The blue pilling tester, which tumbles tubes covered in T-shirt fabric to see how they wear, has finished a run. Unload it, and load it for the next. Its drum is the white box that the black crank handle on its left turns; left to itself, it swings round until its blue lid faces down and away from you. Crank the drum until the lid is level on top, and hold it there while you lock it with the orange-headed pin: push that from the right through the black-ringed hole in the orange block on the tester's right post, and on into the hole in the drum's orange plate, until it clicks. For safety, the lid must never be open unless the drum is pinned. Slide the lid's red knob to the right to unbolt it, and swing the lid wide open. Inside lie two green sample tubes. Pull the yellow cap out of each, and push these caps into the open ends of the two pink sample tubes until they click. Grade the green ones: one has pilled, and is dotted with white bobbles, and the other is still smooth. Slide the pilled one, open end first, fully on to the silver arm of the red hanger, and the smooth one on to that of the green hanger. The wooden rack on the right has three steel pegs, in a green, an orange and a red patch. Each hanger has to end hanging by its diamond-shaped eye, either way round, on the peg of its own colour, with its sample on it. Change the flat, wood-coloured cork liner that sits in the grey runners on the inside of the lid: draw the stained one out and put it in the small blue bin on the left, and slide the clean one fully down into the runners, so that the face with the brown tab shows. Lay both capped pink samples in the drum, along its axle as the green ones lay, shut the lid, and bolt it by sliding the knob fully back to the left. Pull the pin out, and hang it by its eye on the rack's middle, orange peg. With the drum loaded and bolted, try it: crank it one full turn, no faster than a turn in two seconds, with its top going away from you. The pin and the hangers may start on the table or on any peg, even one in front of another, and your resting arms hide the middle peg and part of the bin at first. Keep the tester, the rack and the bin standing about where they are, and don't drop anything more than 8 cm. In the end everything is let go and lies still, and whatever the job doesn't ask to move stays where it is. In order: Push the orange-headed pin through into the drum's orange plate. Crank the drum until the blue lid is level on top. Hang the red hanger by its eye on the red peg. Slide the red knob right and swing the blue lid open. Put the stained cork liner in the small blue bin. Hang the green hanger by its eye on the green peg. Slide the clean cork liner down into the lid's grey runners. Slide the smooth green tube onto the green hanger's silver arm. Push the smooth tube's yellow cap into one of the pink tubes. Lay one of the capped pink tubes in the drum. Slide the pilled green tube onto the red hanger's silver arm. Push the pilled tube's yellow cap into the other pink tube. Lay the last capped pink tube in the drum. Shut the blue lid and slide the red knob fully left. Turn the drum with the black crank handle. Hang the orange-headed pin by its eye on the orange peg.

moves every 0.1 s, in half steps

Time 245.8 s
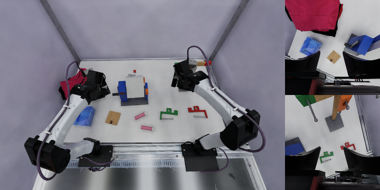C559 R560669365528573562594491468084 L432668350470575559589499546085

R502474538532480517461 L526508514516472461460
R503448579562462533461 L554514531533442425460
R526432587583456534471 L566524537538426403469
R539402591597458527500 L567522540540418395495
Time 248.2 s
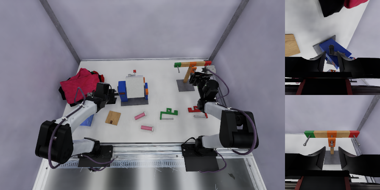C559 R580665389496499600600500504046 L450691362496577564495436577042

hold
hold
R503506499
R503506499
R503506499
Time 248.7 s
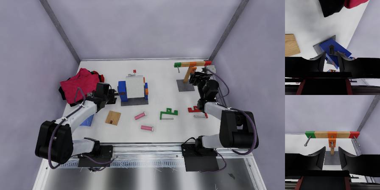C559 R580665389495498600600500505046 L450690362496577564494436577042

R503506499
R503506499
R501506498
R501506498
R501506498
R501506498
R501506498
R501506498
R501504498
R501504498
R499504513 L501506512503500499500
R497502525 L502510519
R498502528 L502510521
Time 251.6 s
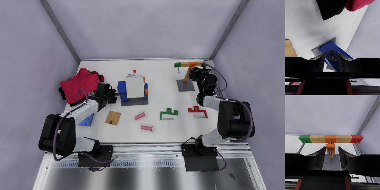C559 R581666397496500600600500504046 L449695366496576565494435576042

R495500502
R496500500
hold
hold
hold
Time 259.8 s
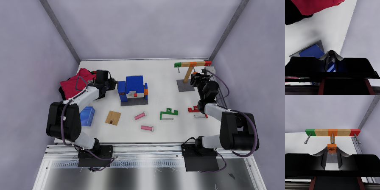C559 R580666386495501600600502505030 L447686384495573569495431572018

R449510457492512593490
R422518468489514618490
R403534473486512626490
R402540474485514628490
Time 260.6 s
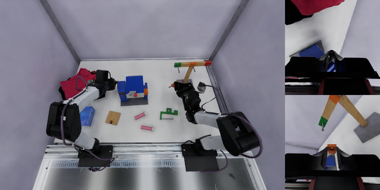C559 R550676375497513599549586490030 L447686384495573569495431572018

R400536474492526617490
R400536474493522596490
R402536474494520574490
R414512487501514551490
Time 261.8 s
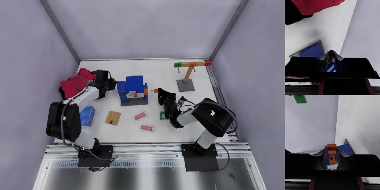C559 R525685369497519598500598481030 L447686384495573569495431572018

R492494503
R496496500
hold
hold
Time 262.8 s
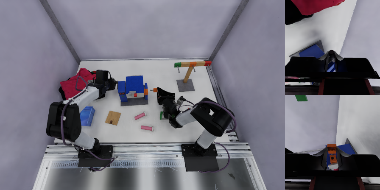C559 R523684369496518598499598482030 L447686384495573569495431572018

R488498492500496500490
R494500495
R497502497
hold
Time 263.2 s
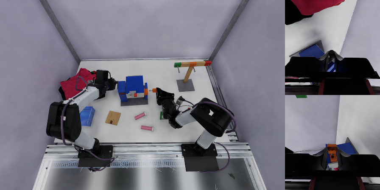C559 R522683368495518598499598482030 L447686384495573569495431572018

hold
R497502497
R494502495500498500490
R490502493
R489502490500496500490
R491500491
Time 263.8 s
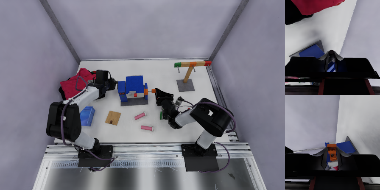C559 R520684367493518598499598482030 L447686384495573569495431572018

R490500493500496500490
R494500495
R497500497
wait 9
R495502497498500499490
R490506498497502497490
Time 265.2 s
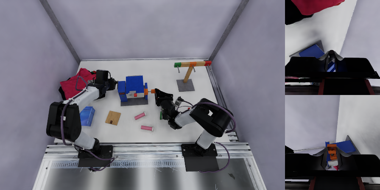C559 R519683367493517598499598482030 L447686384495573569495431572018

R483504499
R476504500
R478506501
R478504501
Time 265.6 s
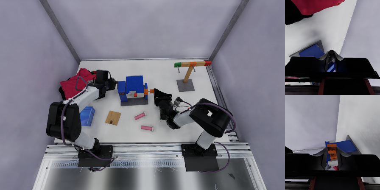C559 R518683366495518598500598482030 L447686384495573569495431572018

R476504500
R471502500
R476502500
R480502500
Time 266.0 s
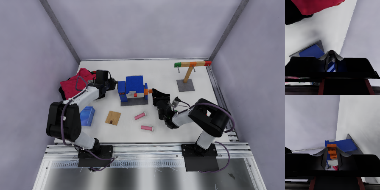C559 R515683366495518598501598482030 L447686384495573569495431572018

R487502500
R486502502
R484504501
R484502501
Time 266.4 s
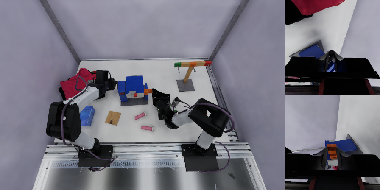C559 R515683366496518598501598482030 L447686384495573569495431572018

R482502501
R482502501
R482502501
R482502501
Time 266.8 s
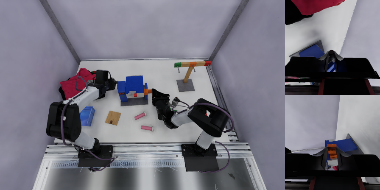C559 R515683366496518598501598482030 L447686384495573569495431572018

R484502501
R486502502
R487502500
R487502500
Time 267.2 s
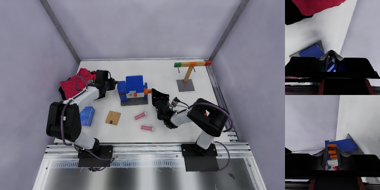C559 R514683366497518598500598482030 L447686384494573569494431572018

R487500499
R487500499
R487500499
R489500499
R489500499
R489500499
R489500499
R489500499
R489500499500494500519 L501500498500502500523
R489500499500494500519 L501500498500502500523
R489500499500494500518 L501500498500502500521
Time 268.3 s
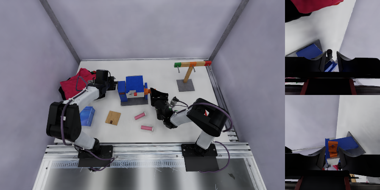C559 R511683366492518598500598482047 L448685385495571570491430570039

R504502500 L499508493497504507500
R518504504499506497500 L496498456489504510500
R520504505500508496500 L494484422482504511500
R530502474500512496500 L495462405483508518500
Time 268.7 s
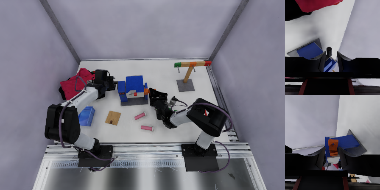C559 R510683366491518598500598481048 L448681382496571570491430570040

R539500445498518495500 L501450403486512526500
R560502422499522493500 L509460414484520539500
R575498414500524496500 L513472424482526549500
R619518429498530481500 L511472433482530558500
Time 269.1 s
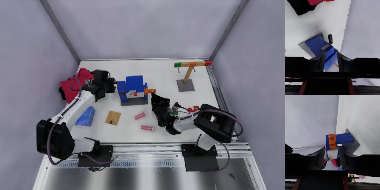C559 R515682355495518598501598482048 L452671371494571570505430572040

R653544441491536467500 L510466436483534565500
R673558450481534445500 L519450430490542579500
R675562451473532430500 L529436428497552593500
R658558458463520419500 L544436423503558603500
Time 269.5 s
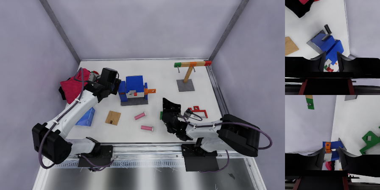C559 R534684347509523597514596476048 L462662363491569572541436566040

R647564462453512412500 L549440423509560605500
R634574463437492398500 L545466422511556609500
R615574461421474391500 L541484422514554612500
R599560467414460396500 L551508422520554609500
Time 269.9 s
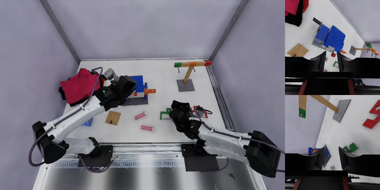C559 R552689345522538590547577456048 L477656350491557582581457539040

R587548470409452405500 L565524426525556604500
R583550468405444414500 L558544450525546589500
R579548468401438423500 L547556475525536575500
R573542470399432438500 L505556518517516554500
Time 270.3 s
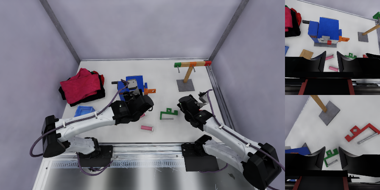C559 R565692345525562574576534445048 L490662340498547588599486510040

R570538473396428448500 L476550546510502540500
R564536472396420463500 L469530543505498527500
R559528472398416477500 L472516531504496520500
R558518474401414494500 L483510514503498517500
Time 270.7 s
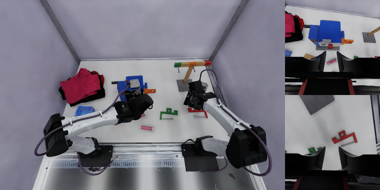C559 R577696346522587544593495464048 L489666345495543590599492509040

R558512474403414506500 L487512505501500518500
R563512498415426516500 L483516503501500518500
R565512521427438524500 L481518502498498519500
R546530510448456522500 L484516501499498517500
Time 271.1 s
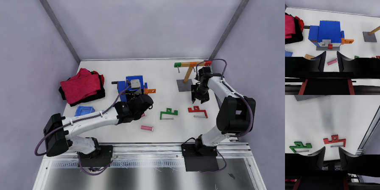C559 R588699353508599513600492495048 L489666345495543590600495508040

R526546492461468517500 L486510502499496513500
R503536466473478512500 L486504502500496509500
R495516467481488509500 L488500501500498504500
R493504472486494507500 L491500500
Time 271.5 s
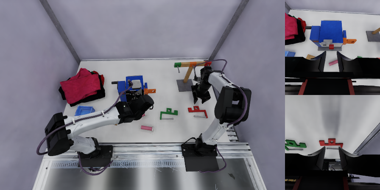C559 R591704353503600504600496506048 L487667346492543590600499509040

R494500475489498506500 L494500499
R496500476489500504500
R496500476489500504500
R497500479492500503500
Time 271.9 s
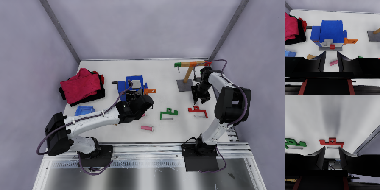C559 R590704352502600502600498508048 L487668346492543590600501509040

R499500484495500502500
R501502489 L501496498
R502502492 L503496499
R501502494 L503496499
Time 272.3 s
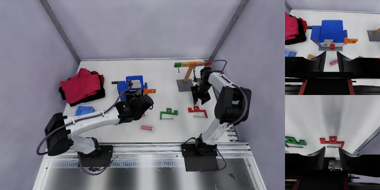C559 R590703351501600500600499508048 L487668346492543590600501509040

R502502496 L503496499
R502502496
hold
hold
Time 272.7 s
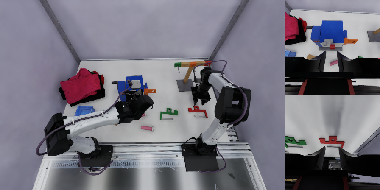C559 R590704350501600499600499508048 L487668346492543590600500509040

hold
hold
R501498503
R502518505504502500500 L508496512502506496500
R506534507506504501500 L512494521504510495500
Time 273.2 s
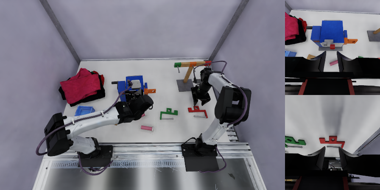C559 R590705349501600499600499507048 L486667346492542590600500509040

R505534509506504501500 L513494524505512494500
R505534513506504501500 L511498525503510495500
R502534514506504501500 L511500523502508496500
R500538509 L508504521
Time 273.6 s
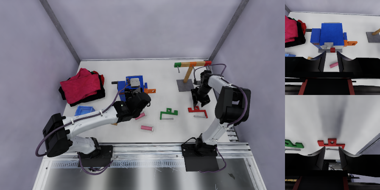C559 R591709349501600501600499506048 L486667349494541591600499507040

R500534504 L507506519
R500530504499502502500 L508510517498502499500
R500528504 L509510518
R499528502497502503500 L511512518498500499500
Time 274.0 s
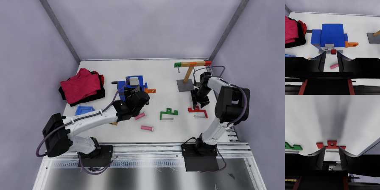C559 R591712349501600501600499506048 L485667351493541591600499508040

R499530497 L514514522
R499528497 L516512523497500501500
R498524499 L518506519
R497518503 L518500517
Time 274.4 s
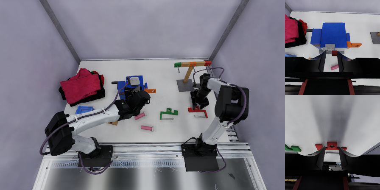C559 R591714348500600499600500505048 L484670352491542590600502509040

R497514505 L518494513
R498512504 L518490513503504495500
R498512504 L518490513503504495500
R497512501 L518490513503504495500
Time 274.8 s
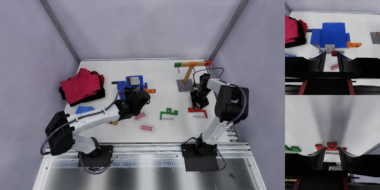C559 R591715348500600500600500505048 L485670352491542590600502509040

R497510501 L516492512
R499506502 L514494509
L509498504
L504500502
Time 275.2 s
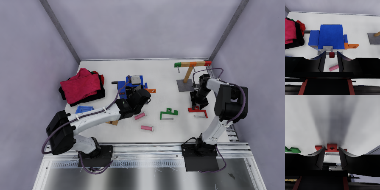C559 R591716348500600499600500505048 L487669354493542591600500508040

hold
hold
hold
hold
R500500500498500499460 L498500499499498502461
